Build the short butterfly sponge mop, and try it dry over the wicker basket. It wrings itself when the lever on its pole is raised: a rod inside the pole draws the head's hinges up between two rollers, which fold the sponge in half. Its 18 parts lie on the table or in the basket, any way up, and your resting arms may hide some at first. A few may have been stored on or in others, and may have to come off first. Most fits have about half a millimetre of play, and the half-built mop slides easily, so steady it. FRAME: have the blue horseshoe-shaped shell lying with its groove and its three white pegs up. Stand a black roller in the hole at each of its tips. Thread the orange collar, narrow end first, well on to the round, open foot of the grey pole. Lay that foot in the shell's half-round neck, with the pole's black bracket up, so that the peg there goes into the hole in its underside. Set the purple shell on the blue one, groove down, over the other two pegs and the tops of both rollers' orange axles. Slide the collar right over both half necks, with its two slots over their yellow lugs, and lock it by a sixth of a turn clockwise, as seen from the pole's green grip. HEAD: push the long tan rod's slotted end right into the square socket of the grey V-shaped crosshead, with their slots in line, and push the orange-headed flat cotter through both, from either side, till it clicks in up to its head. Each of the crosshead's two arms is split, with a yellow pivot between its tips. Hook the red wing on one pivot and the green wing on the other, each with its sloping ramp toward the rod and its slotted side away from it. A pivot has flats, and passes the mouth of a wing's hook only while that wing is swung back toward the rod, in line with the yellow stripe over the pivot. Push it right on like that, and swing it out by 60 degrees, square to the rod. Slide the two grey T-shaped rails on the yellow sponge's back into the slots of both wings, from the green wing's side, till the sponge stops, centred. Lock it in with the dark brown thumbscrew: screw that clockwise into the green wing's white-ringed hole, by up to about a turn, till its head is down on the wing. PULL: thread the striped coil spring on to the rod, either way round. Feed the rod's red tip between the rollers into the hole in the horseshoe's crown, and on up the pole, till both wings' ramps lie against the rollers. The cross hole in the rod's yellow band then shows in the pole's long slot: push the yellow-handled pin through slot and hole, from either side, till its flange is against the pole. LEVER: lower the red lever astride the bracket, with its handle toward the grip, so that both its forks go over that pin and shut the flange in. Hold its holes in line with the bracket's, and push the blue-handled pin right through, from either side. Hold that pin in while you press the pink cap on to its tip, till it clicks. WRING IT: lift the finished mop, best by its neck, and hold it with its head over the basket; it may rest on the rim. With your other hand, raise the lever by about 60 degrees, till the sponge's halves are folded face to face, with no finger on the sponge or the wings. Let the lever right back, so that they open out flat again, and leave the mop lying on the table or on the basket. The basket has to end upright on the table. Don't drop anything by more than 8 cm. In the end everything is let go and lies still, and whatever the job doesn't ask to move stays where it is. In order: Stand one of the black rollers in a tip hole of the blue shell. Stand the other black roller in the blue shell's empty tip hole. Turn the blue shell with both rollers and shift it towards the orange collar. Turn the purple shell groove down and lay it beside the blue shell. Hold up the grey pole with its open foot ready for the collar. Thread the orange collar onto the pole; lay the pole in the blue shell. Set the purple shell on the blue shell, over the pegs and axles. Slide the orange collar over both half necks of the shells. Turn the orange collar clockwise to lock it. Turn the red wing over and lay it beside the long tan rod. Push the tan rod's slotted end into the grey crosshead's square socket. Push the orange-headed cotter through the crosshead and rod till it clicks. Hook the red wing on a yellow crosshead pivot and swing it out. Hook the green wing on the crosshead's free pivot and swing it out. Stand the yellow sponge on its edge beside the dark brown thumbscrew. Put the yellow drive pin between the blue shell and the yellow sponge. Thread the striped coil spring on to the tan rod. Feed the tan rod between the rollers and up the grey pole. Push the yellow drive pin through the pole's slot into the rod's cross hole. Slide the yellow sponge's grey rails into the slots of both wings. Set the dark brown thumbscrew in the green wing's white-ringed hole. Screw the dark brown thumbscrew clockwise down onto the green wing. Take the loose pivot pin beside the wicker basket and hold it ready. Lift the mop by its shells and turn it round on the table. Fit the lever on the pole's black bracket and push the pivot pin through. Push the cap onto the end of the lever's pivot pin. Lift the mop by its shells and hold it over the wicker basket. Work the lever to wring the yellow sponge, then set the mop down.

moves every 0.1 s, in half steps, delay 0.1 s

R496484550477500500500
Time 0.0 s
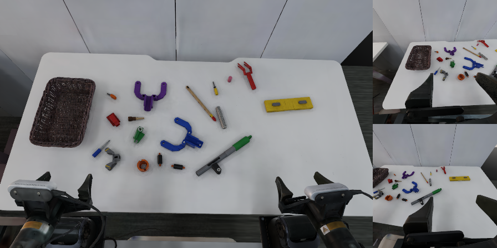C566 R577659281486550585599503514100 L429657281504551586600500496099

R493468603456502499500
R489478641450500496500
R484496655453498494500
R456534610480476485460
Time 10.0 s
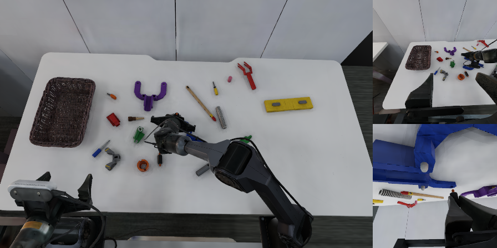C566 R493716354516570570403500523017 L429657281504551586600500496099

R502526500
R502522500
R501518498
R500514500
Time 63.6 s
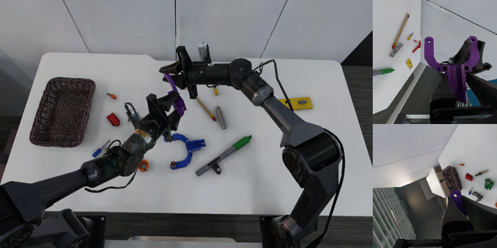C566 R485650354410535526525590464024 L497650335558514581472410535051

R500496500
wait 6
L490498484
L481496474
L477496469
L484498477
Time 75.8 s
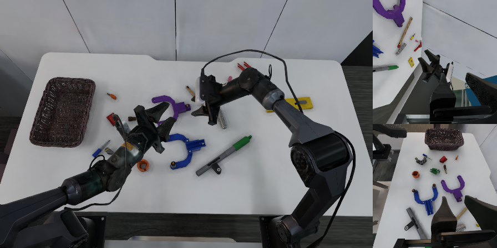C566 R513679345436577504504497600045 L490649326558513581472410535051

R637502487490562484500
R637504487492564486500
R637504487495566487500
R637506485497568488500
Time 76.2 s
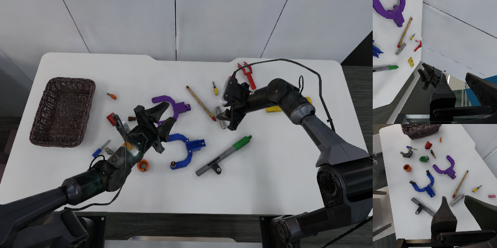C566 R536678341448583518537503593045 L490649326558513581472410535051

R639508485499568488500
R637518485497568488500
R637528487496568491500
R635538486492568492500
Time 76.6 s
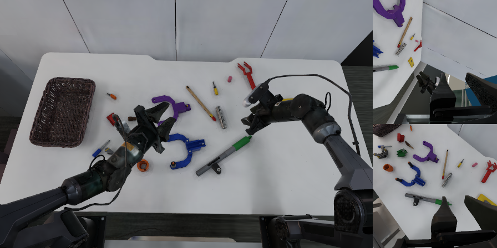C566 R561681336466588533573503569045 L490649326558513581472410535051

R632542485492568492500
R589528492496546493500
R545514499501524496500
R516502504503508497500
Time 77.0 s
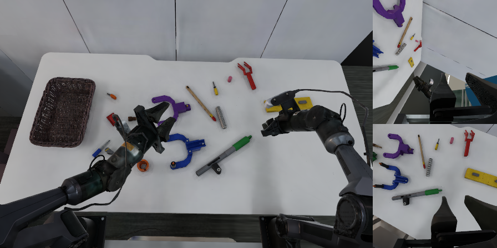C566 R577686333478591535589504545045 L490649326558513581472410535051

R506498507
R503498505
R503498505
R501498506
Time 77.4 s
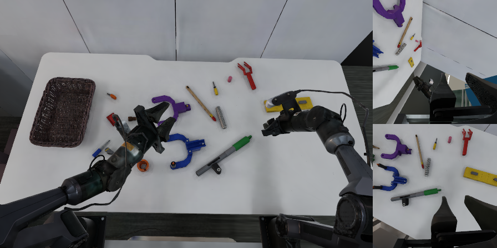C566 R577686333479591536590503544045 L490649326558513581472410535051

hold
hold
hold
hold
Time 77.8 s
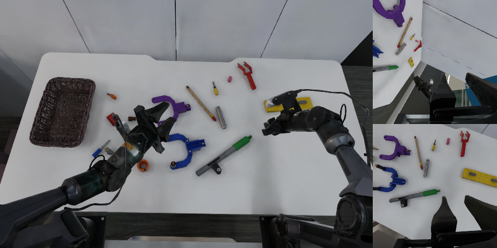C566 R578686333480591537590502543045 L490649326558513581472410535051

L521526495502512524500
L541552491503526551500
L557570487506536571500
L563578488508542579500
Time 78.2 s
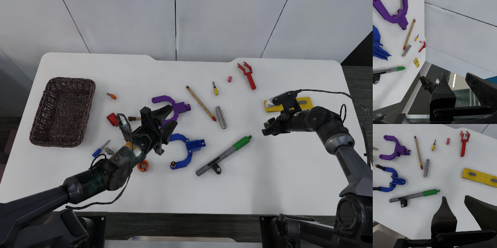C566 R578686333480591537590502543045 L495655324562525574494407536051

L563580488512544578500
L561580488511548576500
L561580486513552573500
L560580485513554573500
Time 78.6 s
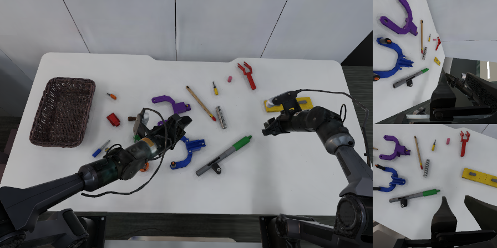C566 R578686333480591537590502543045 L504666322565545561536411528051

L558578485514556571500
L557578487516556568500
L555578488515560566500
L552576487515562564500
